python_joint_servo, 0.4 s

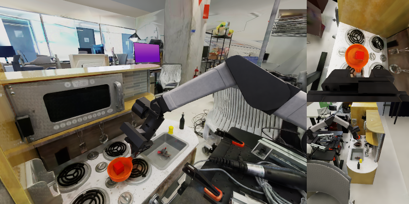R joints 13 156 121 -32 -29 -84, 561 181 99, 22 56 -80, 93 13 34, 16. Camera 228 402 481, 67 -64 -36, -69 -73 2
arm.servo_j([0.235, 2.725, 2.117, -0.564, -0.515, -1.467])
arm.gripper.move(0.016)

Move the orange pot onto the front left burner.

arm.servo_j([0.362, 2.682, 2.002, -0.389, -0.363, -1.086])
arm.gripper.move(0.001)
